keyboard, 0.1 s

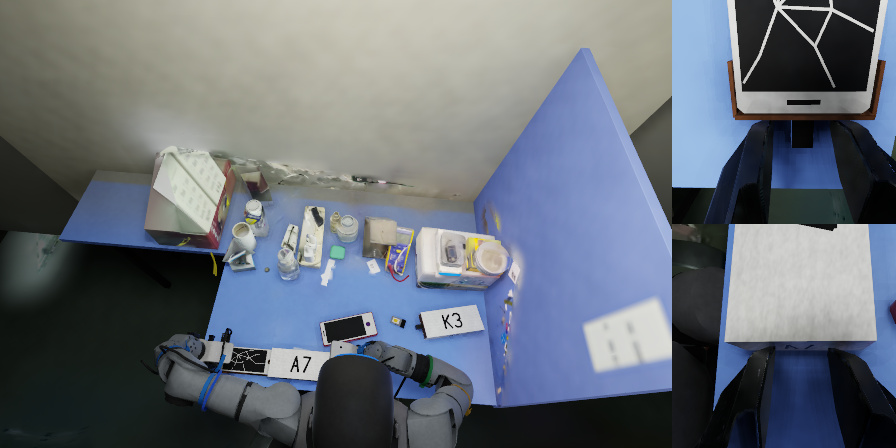R 15 999 121, -66 75 -8, 8 17 98, 29. L -316 1003 143, 21 98 -1, -6 1 -100, 31. Camera 1026, 1 87 50, 100 -2 0

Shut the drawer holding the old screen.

L> d12 s1 l2 x2
